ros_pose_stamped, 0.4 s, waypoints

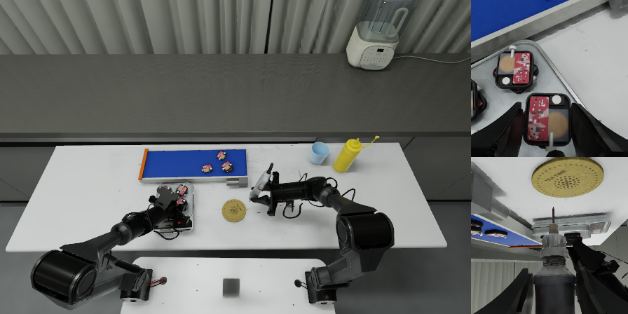R 264 -86 129, 16 84 -52, -98 18 0, 33. L 252 188 74, 62 -31 -73, -49 -87 -5, 36. Camera -133 -25 933, 57 1 -82, 1 -100 0
right_pose: {position: {x: 0.2641, y: -0.0860, z: 0.1292}, orientation: {x: -0.558, y: 0.668, z: 0.314, w: 0.379}}
right_gripper: {position: 0.0327}
left_pose: {position: {x: 0.2519, y: 0.1885, z: 0.0740}, orientation: {x: 0.897, y: -0.243, z: 0.363, w: 0.072}}
left_gripper: {position: 0.0364}

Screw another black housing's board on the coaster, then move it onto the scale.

right_pose: {position: {x: 0.2649, y: -0.0855, z: 0.1286}, orientation: {x: -0.560, y: 0.666, z: 0.319, w: 0.376}}
right_gripper: {position: 0.0080}
left_pose: {position: {x: 0.2519, y: 0.1885, z: 0.0700}, orientation: {x: 0.897, y: -0.243, z: 0.362, w: 0.072}}
left_gripper: {position: 0.0514}
